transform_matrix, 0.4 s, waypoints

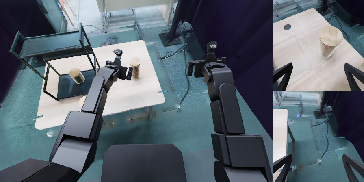R 601 -272 268, 83 -11 -55, -3 -99 15, 99. L 652 107 180, 72 -29 -64, -37 -93 0, 99. Base. Camera 218 25 715, 47 2 -88, -1 -100 -2
right matrix: 0.559 -0.035 0.829 0.601 0.106 -0.988 -0.113 -0.272 0.823 0.151 -0.548 0.268; gripper: 0.099
left matrix: 0.589 -0.372 0.717 0.652 -0.237 -0.928 -0.286 0.107 0.772 -0.002 -0.635 0.180; gripper: 0.099
base: 0.000 0.000 0.000

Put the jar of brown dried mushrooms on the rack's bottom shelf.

right matrix: 0.557 -0.036 0.830 0.601 0.106 -0.988 -0.114 -0.272 0.824 0.151 -0.546 0.268
left matrix: 0.586 -0.412 0.698 0.658 -0.264 -0.911 -0.316 0.093 0.766 0.000 -0.643 0.174; gripper: 0.100
